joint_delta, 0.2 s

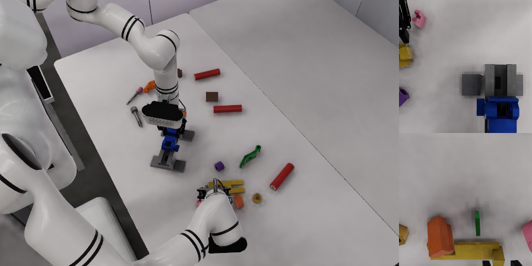R joints 18 93 -109 -68 -98 -54 -68, 365 -185 46, 29 53 -79, -88 47 -1, 28. L joints -86 -109 146 43 96 72 -104, 346 17 86, -1 0 -100, -73 68 1, 34. Camera 115 -540 935, 29 50 -82, 86 -51 0

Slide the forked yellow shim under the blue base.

R512520496529499510486499 L500500500500500500500488
